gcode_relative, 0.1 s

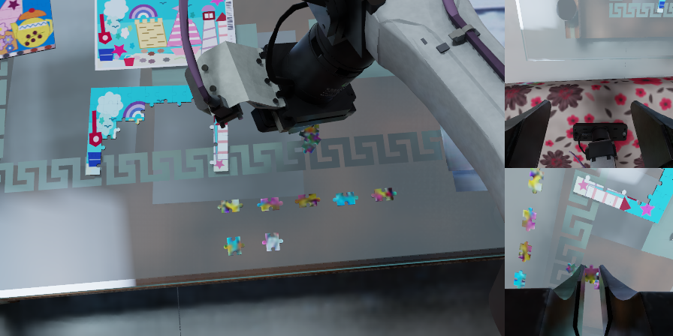R 431 -64 41, -11 49 -86, 96 29 5, 15. L 277 340 294, 50 -1 -87, -1 -100 1, 87. Camera 155 -28 704, 32 1 -95, -7 -100 -3

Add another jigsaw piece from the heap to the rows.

T1 G91 G1 X-0.4 Y0.8 Z9.9 A0.8 B-1.6 C-1.0 S10.1
T2 G91 G1 X0.0 Y0.0 Z0.0 A0.0 B0.0 C0.0 S87.0
